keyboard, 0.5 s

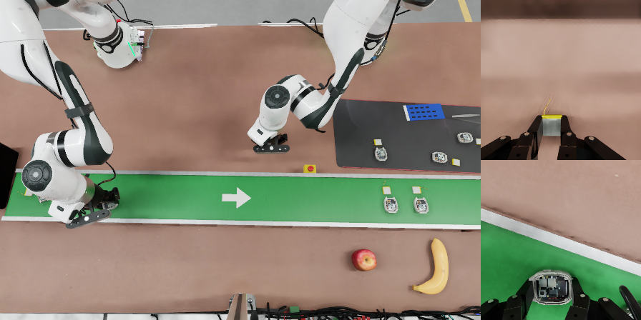R -462 961 186, 1 100 0, -94 0 -34, 48. L 91 1043 428, 1 100 0, -100 1 0, 24. Camera 1055, -1 94 33, 100 2 0

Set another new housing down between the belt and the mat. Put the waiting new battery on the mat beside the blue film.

R> a1 s1 x40 L> a1 x24
